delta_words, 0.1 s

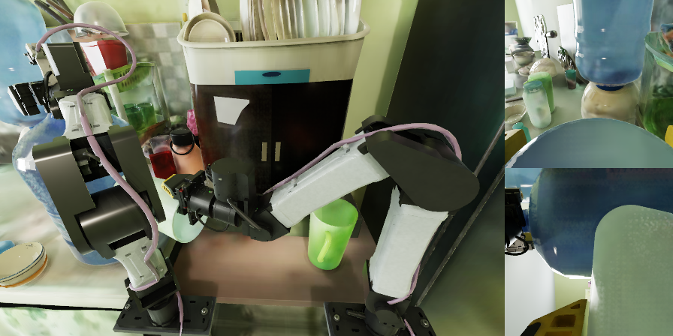R -198 294 412, -89 -1 45, 0 100 2, 9. L -483 110 558, -84 2 55, 55 0 84, 94. Camera 559, -2 52 86, 100 3 0

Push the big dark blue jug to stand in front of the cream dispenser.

R left 23 down 12 away 26 tipnear 1 cw 2 tipright 1 close 9 L left 21 down 15 away 28 tipnear 2 cw 2 tipright 1
